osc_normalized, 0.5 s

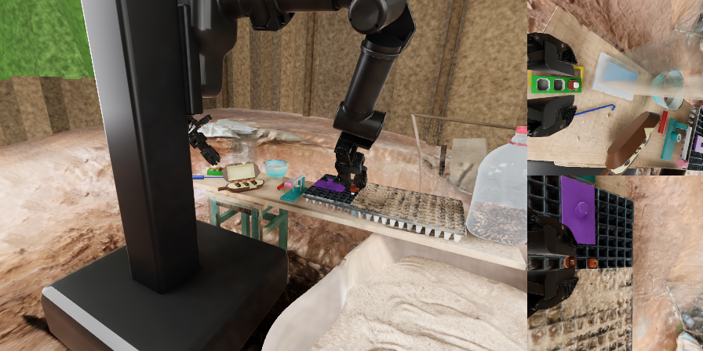R 270 -452 92, 64 -1 -77, -2 -100 -1, 19. L 319 217 68, 24 -60 -77, -93 -38 0, 31. Camera -701 -649 447, 82 48 -32, 51 -86 0

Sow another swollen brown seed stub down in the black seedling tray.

[0.006, -0.002, -0.152, 0.000, 0.000, 0.000, 0.25, 0.025, -0.068, -0.153, -0.004, 0.001, -0.001, 0.23]
